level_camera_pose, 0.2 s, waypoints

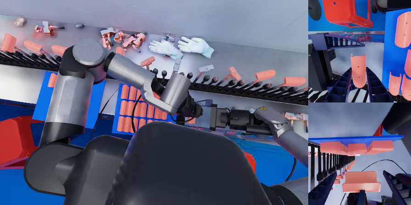R 176 763 80, -90 41 13, -14 0 -99, 99. L 167 741 83, 39 91 -12, -90 40 14, 30. Camera 864, 0 98 18, 100 0 0
R544691270410541513486500401099 L542685271539591488410540514030

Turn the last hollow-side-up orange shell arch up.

R544691270410541513486500401100 L542685271539591488410540514025
